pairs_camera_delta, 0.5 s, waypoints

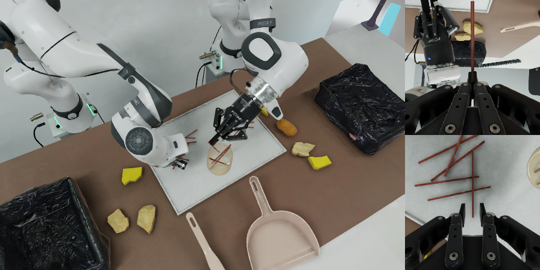R -102 96 1016, 15 23 96, 89 40 -24, 27. L 32 18 821, -69 70 17, 60 69 -41, 2. Camera 961, 0 -52 -85

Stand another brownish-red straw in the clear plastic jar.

R: position x=-2 y=+10 z=+18 rotation rx=+0.0 ry=+0.1 rz=+0.2 grip=-1 | L: position x=+14 y=+26 z=+63 rotation rx=+0.6 ry=+1.3 rz=-0.1 grip=-2
